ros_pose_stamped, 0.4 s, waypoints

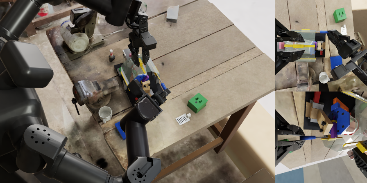R 586 -71 76, 72 39 -57, 65 -11 75, 15. L 529 72 183, -4 -17 -99, -99 13 2, 27. Camera 103 -640 1211, 27 47 -84, 87 -49 0
right_pose: {position: {x: 0.5860, y: -0.0709, z: 0.0765}, orientation: {x: 0.602, y: 0.652, z: 0.436, w: 0.151}}
right_gripper: {position: 0.0148}
left_pose: {position: {x: 0.5289, y: 0.0721, z: 0.1827}, orientation: {x: 0.658, y: -0.748, z: 0.048, w: 0.071}}
left_gripper: {position: 0.0270}

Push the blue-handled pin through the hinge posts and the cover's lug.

right_pose: {position: {x: 0.5878, y: -0.0640, z: 0.0749}, orientation: {x: 0.603, y: 0.651, z: 0.435, w: 0.152}}
right_gripper: {position: 0.0000}
left_pose: {position: {x: 0.5289, y: 0.0721, z: 0.1827}, orientation: {x: 0.658, y: -0.748, z: 0.049, w: 0.070}}
left_gripper: {position: 0.0276}
